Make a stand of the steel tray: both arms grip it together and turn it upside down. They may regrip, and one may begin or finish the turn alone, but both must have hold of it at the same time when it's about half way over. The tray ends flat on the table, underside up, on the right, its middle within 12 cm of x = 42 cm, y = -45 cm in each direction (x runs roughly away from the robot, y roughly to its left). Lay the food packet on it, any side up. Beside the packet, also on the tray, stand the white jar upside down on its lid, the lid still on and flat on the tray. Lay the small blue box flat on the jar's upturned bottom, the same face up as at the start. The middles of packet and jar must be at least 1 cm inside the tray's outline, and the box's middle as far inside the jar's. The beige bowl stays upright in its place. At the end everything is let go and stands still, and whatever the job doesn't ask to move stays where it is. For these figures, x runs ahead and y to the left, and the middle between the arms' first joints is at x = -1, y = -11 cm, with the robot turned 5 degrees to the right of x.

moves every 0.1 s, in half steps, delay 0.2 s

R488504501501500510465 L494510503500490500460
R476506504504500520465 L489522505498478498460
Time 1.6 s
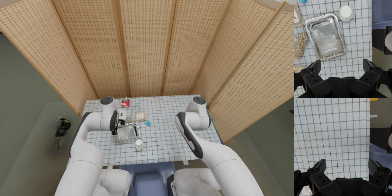C550 R571713353498600499504500400085e576629235 L447714351499600499501499400085e450629233

R459512506505498535468 L481538508498464496460
R447518509508496547477 L475554512496454496463
R439522506509496553485 L475566514497446494472
R437526506509496555494 L474570516495444493481
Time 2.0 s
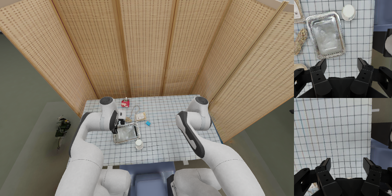C550 R566713355483599502504502400053e579629235 L445717351500600499516499401049e451628235

R435526506509496553500 L476570516495442493491
R435524506509496553500 L476568516495442493500
R433524508511496553500 L476568516497442494500
R435524508511498555500 L478568516497444494500
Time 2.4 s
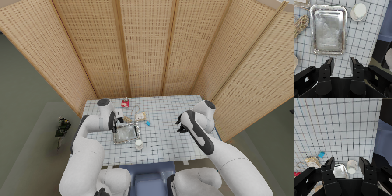C550 R558715356458590505503507400050e585629236 L440725353503600497543496410035e452625242

R437526508509498553500 L479568514497444494500
R437526508509498553500 L479566514497442494500
R439526510509498553500 L477566514495442493500
R439526512509498553500 L477566514495442493500
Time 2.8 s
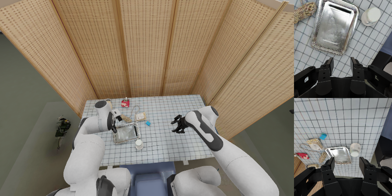C550 R550717357437577508502512401050e591629238 L437733355506600498563494422035e453623248

R441526513509498551500 L476568516494442495500
R441528513510498549500 L476568516496442496500
R443528513510498549500 L479570514496442496500
R445528513508498549500e509476603 L479570514495444493500
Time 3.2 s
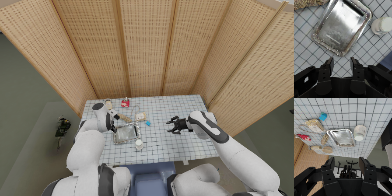C550 R540719358418556510499517401050e597628246 L433740357509600498581491443035e452622256

R445528513508498549500e493472618 L477568512495444493500
R445528513508498549500 L475568514495442493500
R453526514508498543500 L474568516495442493500
R462526519507498535500 L474568516497442494500
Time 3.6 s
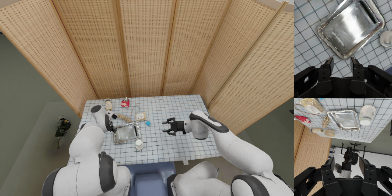C550 R531721358406532512494520402050e600626258 L429749359512599499594488467035e450621265

R478520520506498521500 L474568516494442495500
R490516519505500511500 L474564516494446495500
R497510516 L481550512496458496500
R499504512 L483544514496464496500
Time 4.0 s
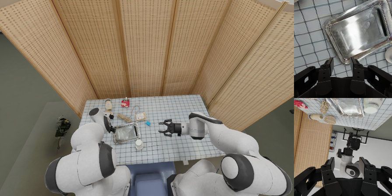C550 R527723359402518511492521402050e596624270 L425758361515599502599486496035e447621274

R499500508 L485538515498466496500
R497500508 L485536515498468496500
R497502506 L485534513498472498500
R498504504 L487528511498478498500
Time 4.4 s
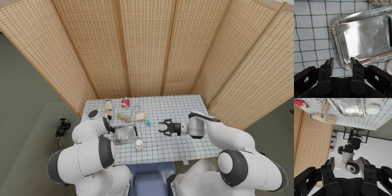C550 R527723360402517512492522403050e595623273 L424762362516599503598484510035e446621279

R498504502 L487526509498480498500
L487526509498480498500
L487526509498478498500
L487526509498480498500
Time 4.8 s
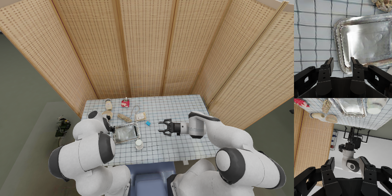C550 R527724361402516512492522403050e594623274 L423764363516599504597484518035e445622283

L489522507498484498500
L491518507498490498500
L493514505498492498500
L493512505498494498500
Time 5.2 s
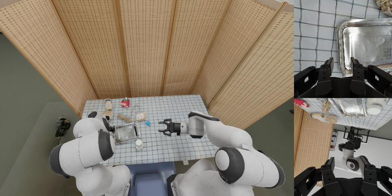C550 R527724361402517512492522403050e594623274 L422766363516599504596483524035e444622285

L496510504500494498500
L496510504500494498500
L496510502
L496508502
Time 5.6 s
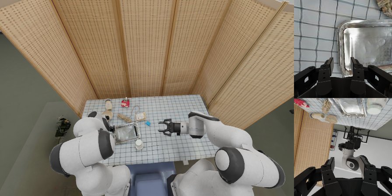C550 R527724361402517512492522403050e594623274 L422767363517598505595482526035e443623286

L498504502
hold
hold
hold
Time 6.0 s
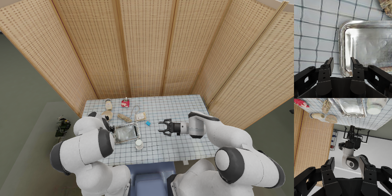C550 R527724361402517512492522403050e594623274 L421768364517598504595482527035e443623287

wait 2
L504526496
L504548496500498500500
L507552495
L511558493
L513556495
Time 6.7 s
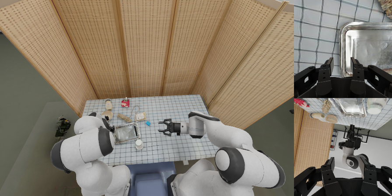C550 R527724361402516512492522403050e594623274 L421771364517598506594482529035e442624290

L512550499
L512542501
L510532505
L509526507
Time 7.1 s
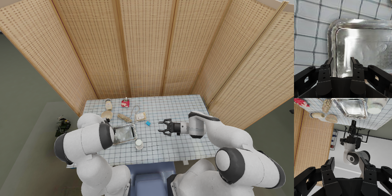C550 R527723361402516512492522403050e594623274 L422779363517598505594482530035e440626297

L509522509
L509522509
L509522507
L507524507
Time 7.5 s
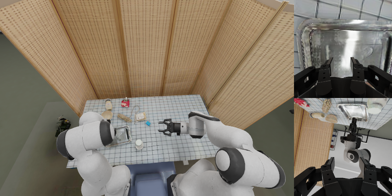C550 R526723361402516512492522403050e594623274 L422782363517598505594482530035e439628301

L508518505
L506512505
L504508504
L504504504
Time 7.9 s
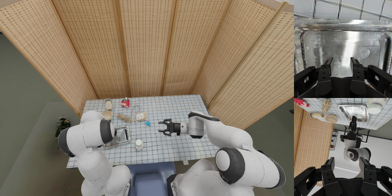C550 R526724361402516512492522403050e594623274 L423785363517598505594482529035e439629303

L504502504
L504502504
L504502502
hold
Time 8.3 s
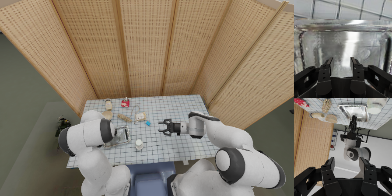C550 R527723361402516512491522403050e594623274 L423785363517598505594482529035e439629304

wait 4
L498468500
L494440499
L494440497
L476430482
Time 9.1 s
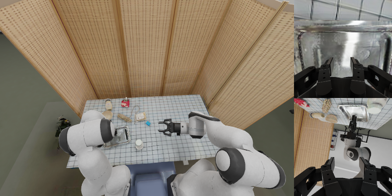C550 R527723361402516512491522403050e594623274 L423784364517598505595483527035e439629303

L457430466
L444434453
L433444444494498499500
L433454442494500499500
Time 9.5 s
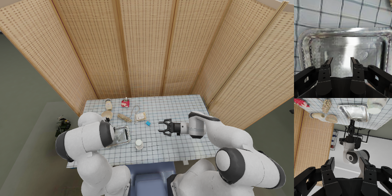C550 R527724361402516512491522403050e594623274 L417776365516598507595483526035e440626297

L439464442494500497500
L449470447494502497500
L464476454494502497500
L472478459494504497500
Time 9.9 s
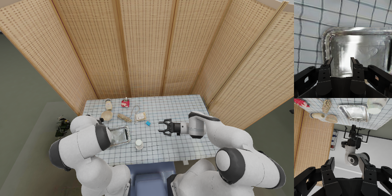C550 R527724361402516512491522403050e594623274 L407772360516599507595483528035e439624291

L477480464494504497500
L479480466494504497500
L481480468496504498500
L481480470496502498500
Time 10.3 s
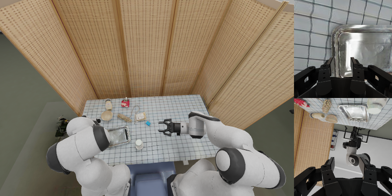C550 R527724361402516512491522403050e594623274 L403771358515599506595484528035e438624289

L481480470496502496500
L481480470494502495500
L482482472494504495500
L488482475494504497500
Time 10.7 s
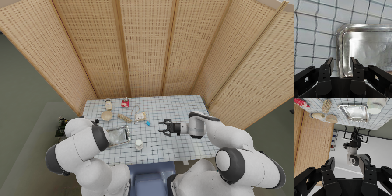C550 R527724361402516512491522403050e594623274 L400770356515599507595483528035e438624288

L494484477494502497500
L498486478494502497500
L498486478494502497500
L498486478494502497500
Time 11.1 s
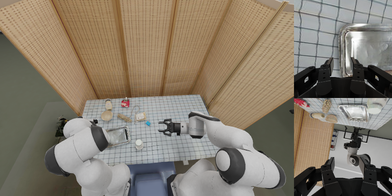C550 R527724361402516512491522403050e594623274 L399770356515599507595483527035e437624288

L498486482
L499488488
L503494494
L504500498
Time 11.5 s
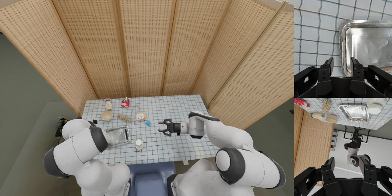C550 R527724361402516512491522403050e594623274 L398768354517599504595483525035e438623286

L506504499
L504506498
L504504498
L504504500
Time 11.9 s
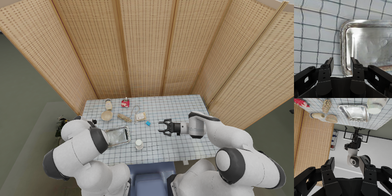C550 R527724361402516512491522403050e594623274 L398767353517598504595483527035e438623285

L502502502
L502502504
L502502504
L502502504
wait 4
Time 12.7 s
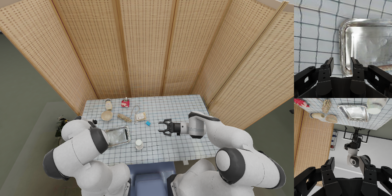C550 R527724361402516512492522403050e594623274 L399768353517598504595483526035e438623286

hold
L502528504502496500500
L505550507
L507554507
L510560505
L507558507500500498500
L503552508
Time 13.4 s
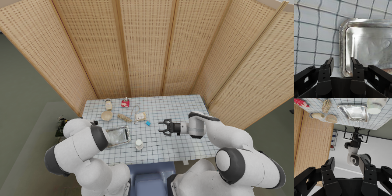C550 R527724361402516512492522403050e594623274 L400773353516599504594483529035e437624290

L501546508
L499536510
L497530512
L497526514
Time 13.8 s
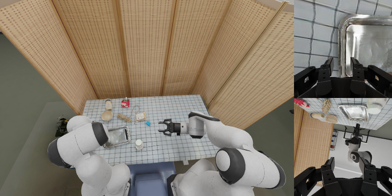C550 R527724361402516512492522403050e594623274 L402779353516599503594484530035e435627296

L495526514
L497526514
L497526512
L495522512
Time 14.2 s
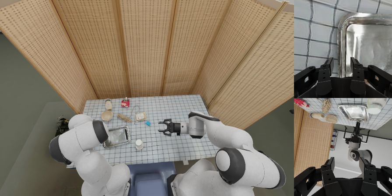C550 R527724361402516512492522403050e594623274 L402782353516599503594484530035e434628299

L493516511
L491512511
L491508509
L493506509
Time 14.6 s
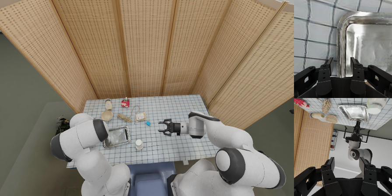C550 R527724361402516512492522403050e594623274 L402784353516599503594484530035e433629301

L493506507
L495504506
L496504502
hold
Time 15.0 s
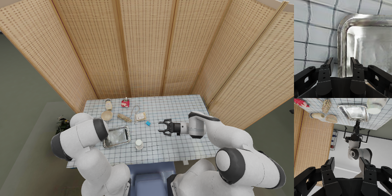C550 R527724361402516512492522403050e594623274 L402785355517598504594483529035e432629302

hold
hold
hold
hold
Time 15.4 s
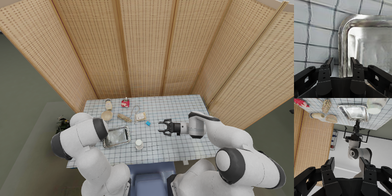C550 R527724361402516512492522403050e594623274 L401785355517598504594482529035e432630302

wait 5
L500498500500500500465
L500498500500500500465
L500498500500500500468
L500498500500500500478
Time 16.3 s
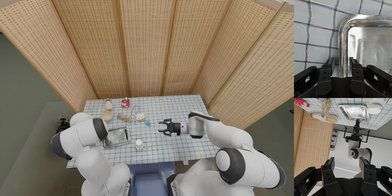C550 R527724361402516512492522403050e594623274 L401785355517598504594482529018e432630302

L500498498500498500486
L500500498500498500486
L500500498500498500486
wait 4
L501474490
L502448482
L506412480500500504490
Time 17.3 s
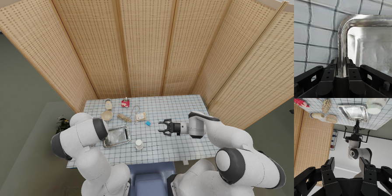C550 R527724361402516512492522403050e594623274 L401785355517598505594482529014e433629300

L514380483497500508490
L523358488495502510490
L531348491495502510490
L533346489495500512490
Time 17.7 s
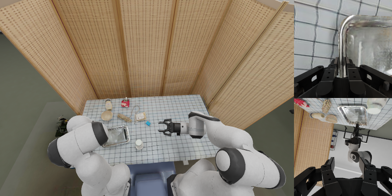C550 R527724361402516512492522403050e594623274 L400771354513599504595487529011e438624288

L529350487495500514489
L528360484493500515490
L524372484492500519491
L518378484490500521491
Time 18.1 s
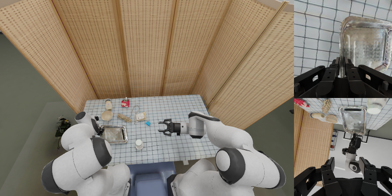C550 R527724361402516512492522403050e594623274 L404750355507600503595493529008e447621269

L512382483488498525492
L507382485487498527492
L505380488487496527493
L521380492488492525493
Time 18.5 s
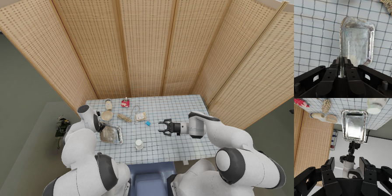C550 R527724361402516512492522403050e594623274 L407734355497600500596503528006e455622257

L536380497488486523494
L568388504490480519494
L591396512490474517494
L599420515493474513494
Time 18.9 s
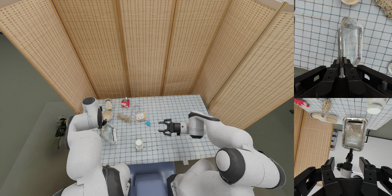C550 R527724361402516512492522403050e594623274 L413720356489599497594511533006e460623251

L603440516493476507494
L599458515496478502494
L570470508496482500494
L568472508496484500494
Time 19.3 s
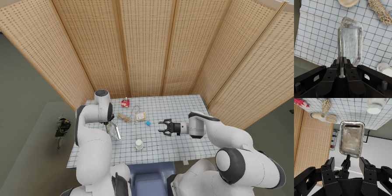C550 R527724361402516512492522403050e594623274 L428711360484599494589517542006e464624248

L573472511496482500494
L587470516496480500494
L573472515494484499494
L577472515494484499494
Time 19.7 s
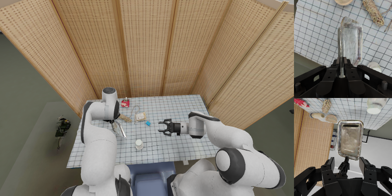C550 R527724361402516512492522403050e594623274 L439709361485599494586516549006e465625248

L581472518494484499494
L589470520494482499494
L573474517494484499494
L577474517494484499494
